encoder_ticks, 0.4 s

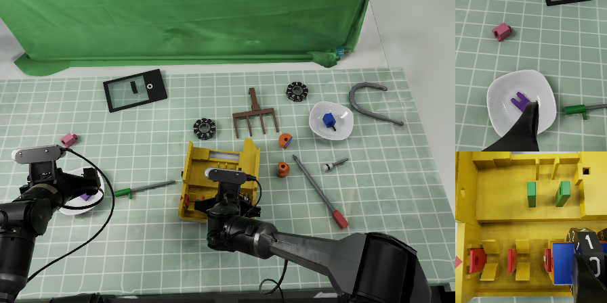R joints 65 104 -67 -37 53 96, 241 -7 87, 49 -5 -87, -11 -99 0, 16. L joints 7 54 -42 0 42 0, 263 325 198, 64 8 -77, 12 -99 0, 76. Camera -1 -1 860, 44 0 -90, 0 -100 0
2790,3227,1290,1631,2654,3141,16,2125,2666,1574,2045,2523,2052,76

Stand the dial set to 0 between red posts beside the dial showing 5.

2787,3248,1305,1617,2621,3166,0,2125,2666,1574,2045,2523,2052,77
